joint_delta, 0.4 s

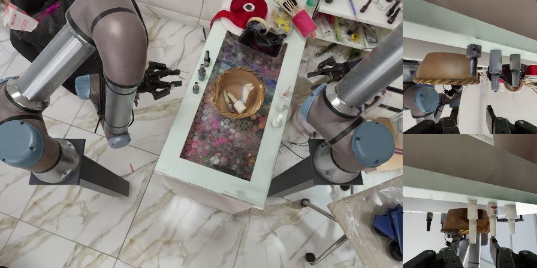R joints 38 -73 134 -76 -63 -172, 271 -405 84, -16 96 -22, -99 -17 1, 45. L joints 25 -32 143 -286 -105 0, 265 65 115, 17 -98 -8, 98 18 -3, 39. Camera -206 -8 897, 33 -1 -95, 0 -100 1

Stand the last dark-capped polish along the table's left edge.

R500500500500500500499 L502490507504498501499
